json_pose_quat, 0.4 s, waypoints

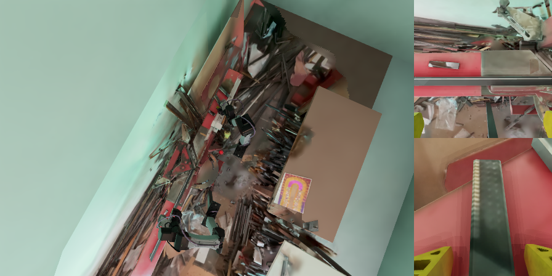R 308 -546 90, 68 -45 -58, -56 -83 0, 54. L 277 356 395, 45 0 -89, 2 -100 0, 94. Camera 237 -117 1578, 4 -8 -100, -90 -43 0
{"right": {"position": [0.308, -0.546, 0.090], "rotation": [0.133, 0.849, -0.259, 0.440], "gripper": 0.054}, "left": {"position": [0.277, 0.356, 0.395], "rotation": [0.001, -0.972, -0.008, -0.233], "gripper": 0.094}}

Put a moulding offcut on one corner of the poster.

{"right": {"position": [0.315, -0.551, 0.092], "rotation": [0.138, 0.844, -0.256, 0.450]}}
